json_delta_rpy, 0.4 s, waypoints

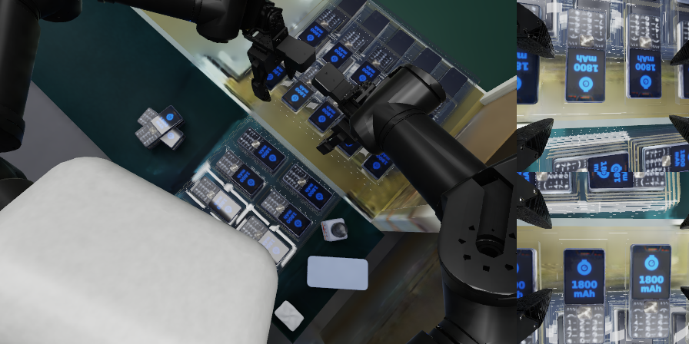R 484 -10 103, 1 15 -99, 100 0 1, 78. L 483 172 101, 0 -33 -94, -100 0 0, 78. Camera 183 -34 891, 13 12 -99, 69 -73 0

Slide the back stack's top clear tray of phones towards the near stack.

{"right": {"position": {"x": -151.5, "y": 38.4, "z": 6.4}, "rotation": {"roll": 0.5, "pitch": -0.9, "yaw": 0.0}, "grip": 0.41}, "left": {"position": {"x": -152.8, "y": 37.4, "z": 6.8}, "rotation": {"roll": 0.1, "pitch": -1.2, "yaw": -0.1}, "grip": 0.41}}
